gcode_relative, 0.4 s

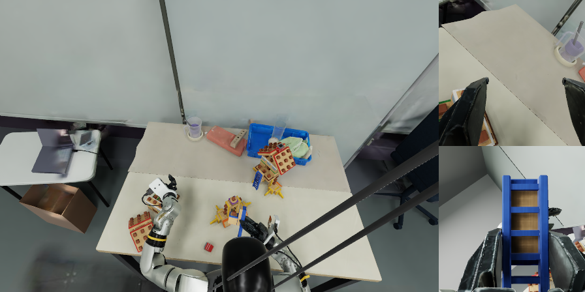R 214 -20 255, 46 79 42, 78 -13 -61, 31. L 395 297 210, 87 39 -30, 48 -77 42, 54. Camera -103 78 1016, 66 -1 -75, 2 -100 3

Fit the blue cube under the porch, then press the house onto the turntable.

T1 G91 G1 X0.1 Y0.0 Z-0.4 A0.0 B0.0 C0.0 S0.0
T2 G91 G1 X0.4 Y-0.2 Z-47.5 A4.5 B10.0 C12.2 S55.4
